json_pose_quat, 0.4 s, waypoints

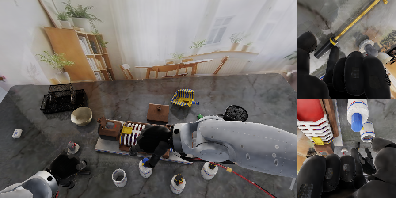R 332 9 144, -39 36 -85, -68 -74 0, 36, tips -20 -128 217, -5 -166 202, -6 -114 116, 1 -118 100, 4 -112 83. L 319 267 26, -10 -8 -99, 99 -10 -9, 36, tips -20 144 197, -10 183 190, -14 134 98, -5 130 90, 3 129 80. Camera 93 -19 711, 66 1 -75, -1 -100 -2
{"right": {"position": [0.332, 0.009, 0.144], "rotation": [0.099, -0.896, 0.349, 0.255], "gripper": 0.036, "thumb": [-0.020, -0.128, 0.217], "index": [-0.005, -0.166, 0.202], "middle": [-0.006, -0.114, 0.116], "ring": [0.001, -0.118, 0.100], "little": [0.004, -0.112, 0.083]}, "left": {"position": [0.319, 0.267, 0.026], "rotation": [0.005, -0.739, -0.671, 0.062], "gripper": 0.036, "thumb": [-0.020, 0.144, 0.197], "index": [-0.010, 0.183, 0.190], "middle": [-0.014, 0.134, 0.098], "ring": [-0.005, 0.130, 0.090], "little": [0.003, 0.129, 0.080]}}

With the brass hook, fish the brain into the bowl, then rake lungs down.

{"right": {"gripper": 0.039, "thumb": [-0.019, -0.128, 0.217]}, "left": {"position": [0.320, 0.267, 0.022], "rotation": [0.010, -0.738, -0.672, 0.066], "thumb": [-0.020, 0.144, 0.198]}}
